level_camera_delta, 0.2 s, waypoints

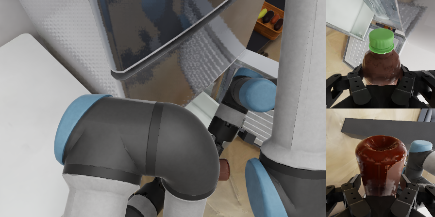R 108 778 208, -43 52 -74, -8 -84 -54, 71. L 39 782 210, 55 45 70, -4 -82 56, 60. Camera 757, 0 89 46, 100 0 0

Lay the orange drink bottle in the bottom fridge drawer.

R500500500500500500446 L500500500500500500460
